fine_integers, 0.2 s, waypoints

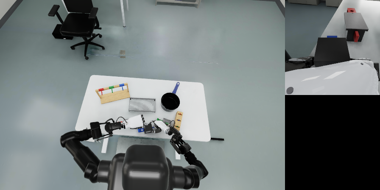R 319 -61 -6, -23 89 -40, 97 25 0, 59, tips -52 97 196, -54 188 184, -63 128 153, -84 130 144, -104 131 134. L 291 -1 153, -19 -58 -79, 32 -80 50, 34, tips 39 123 192, 44 184 194, 56 130 159, 76 134 150, 96 137 141. Camera 67 10 1147, 43 2 -90, 7 -100 2
31911,-6069,-626,-12725,-16539,-8366,5895,-5235,9688,19621,-5351,18794,18361,-6348,12822,15252,-8391,13035,14410,-10355,13092,13375,29073,-113,15319,25042,3419,-3826,3431,3853,12282,19242,4356,18387,19430,5559,13044,15889,7565,13436,14999,9552,13729,14068

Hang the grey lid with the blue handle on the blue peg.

31777,-6222,-915,-12751,-16428,-8295,1395,-5224,9671,19621,-5358,18770,18371,-6348,12822,15252,-8391,13035,14410,-10355,13091,13375,27988,1010,13919,26239,3647,-3764,3159,3853,12273,19244,4355,18392,19429,5559,13044,15889,7565,13435,14998,9552,13729,14068
